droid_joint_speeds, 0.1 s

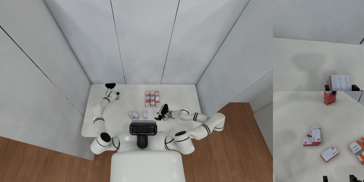R joints 29 55 -142 -118 -107 -33 173, 290 -149 158, 26 48 -84, 88 -47 0, 49. L joints -60 -94 141 35 116 39 -216, 571 263 79, 50 5 -86, 8 -100 0, 49. Camera -159 16 1396, 50 2 -87, -1 -100 -2

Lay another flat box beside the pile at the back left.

[0.00, 0.00, 0.00, 0.00, 0.00, 0.00, 0.00, 0.16, 0.00, 0.03, 0.01, 0.04, 0.01, 0.02, -0.02, 0.15]
